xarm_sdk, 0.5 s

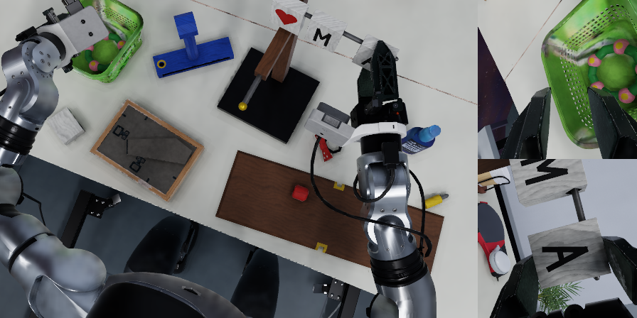R 418 -110 287, 92 39 1, -2 1 100, 56. L 368 352 130, 68 17 -71, -47 -64 -60, 29. Camera 133 -37 833, 18 7 -98, 37 -93 0
right.set_servo_cartesian([418.4, -110.3, 287.3, 89.3, 1.1, 113.1])
right.set_gripper_position(581)
left.set_servo_cartesian([368.0, 352.1, 129.8, -139.8, -20.8, -52.9])
left.set_gripper_position(299)

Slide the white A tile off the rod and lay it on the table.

right.set_servo_cartesian([411.6, -163.4, 289.1, 89.5, 0.3, 113.7])
right.set_gripper_position(486)
left.set_servo_cartesian([368.1, 351.9, 129.8, -139.7, -20.8, -52.9])
left.set_gripper_position(311)
